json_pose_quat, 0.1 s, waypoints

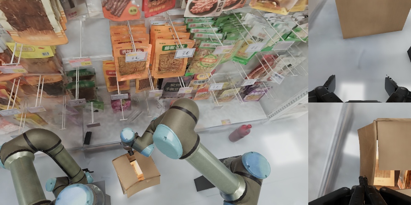R 287 155 291, 2 1 -100, -96 -29 -2, 0. L 177 432 56, 8 -66 -75, -100 -5 -7, 88. Camera -61 162 1539, 47 -17 -86, -19 -98 9
{"right": {"position": [0.287, 0.155, 0.291], "rotation": [0.009, -0.803, 0.596, -0.007], "gripper": 0.000}, "left": {"position": [0.177, 0.432, 0.056], "rotation": [0.219, 0.667, -0.655, 0.279], "gripper": 0.088}}

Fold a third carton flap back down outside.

{"right": {"position": [0.285, 0.155, 0.308], "rotation": [0.021, -0.803, 0.596, -0.015]}, "left": {"rotation": [0.218, 0.668, -0.655, 0.278]}}
